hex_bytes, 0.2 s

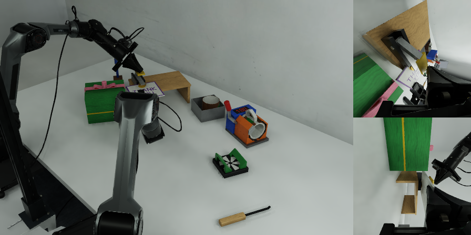R -143 630 1096, -28 0 96, 0 -100 0, 4. L -144 564 1213, 75 64 -16, 63 -77 -13, 0. Camera 738, 0 54 84, 100 1 0

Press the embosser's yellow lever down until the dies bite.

7F97FB803800800800FFF800800800800800800FFF
